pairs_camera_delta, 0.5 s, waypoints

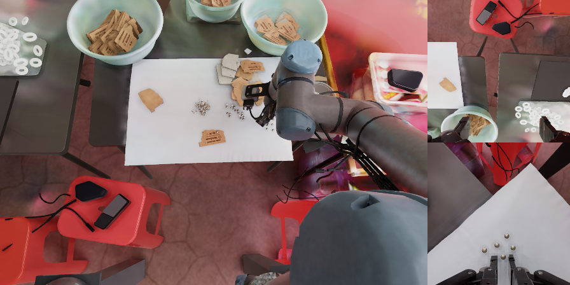R 166 -73 805, -4 32 95, -65 71 -27, 16. L -438 -65 373, -7 -14 99, -100 3 -7, 87. Camera 768, 4 -32 -95

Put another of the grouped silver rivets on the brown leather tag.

R: position x=-1 y=+5 z=+14 rotation rx=-0.2 ry=+0.0 rz=+0.0 grip=-1
